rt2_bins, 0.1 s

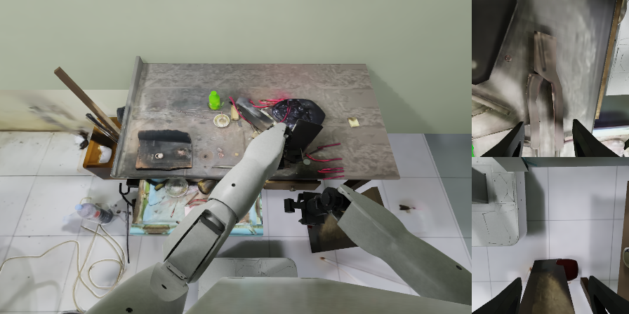R 330 -173 21, 1 26 -97, 100 -1 1, 59. L 515 -79 17, -9 -1 -100, -100 0 9, 42. Base. Head 0 66. Camera 162 60 879, 41 0 -91, 0 -100 0

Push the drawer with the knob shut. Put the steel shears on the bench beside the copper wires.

0 128 128 128 128 128 128 84 128 129 128 128 128 128 134 128 128 128 128 128
